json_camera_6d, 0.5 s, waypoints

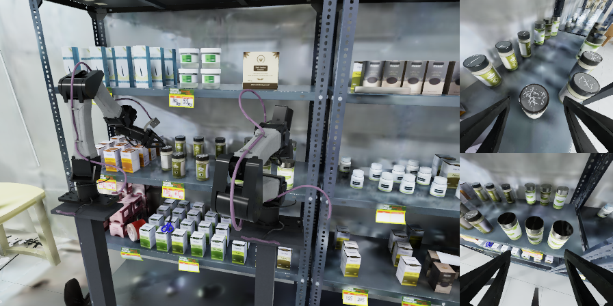R 141 -2 975, 1 18 98, 100 1 -1, 80. L -313 -47 1265, 83 34 44, 36 27 -89, 77. Camera 477, 0 -95 -31
{"right": {"position": [0.141, -0.002, 0.975], "rotation": [0.011, -0.983, 0.183, 1.000, 0.009, -0.009], "gripper": 0.080}, "left": {"position": [-0.313, -0.047, 1.265], "rotation": [0.425, -0.899, -0.104, 0.361, 0.274, -0.891], "gripper": 0.077}}

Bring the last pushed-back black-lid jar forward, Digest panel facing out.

{"right": {"position": [0.141, -0.002, 0.975], "rotation": [0.011, -0.983, 0.184, 1.000, 0.010, -0.009], "gripper": 0.080}, "left": {"position": [-0.305, -0.037, 1.284], "rotation": [0.415, -0.900, -0.131, 0.375, 0.301, -0.877], "gripper": 0.077}}
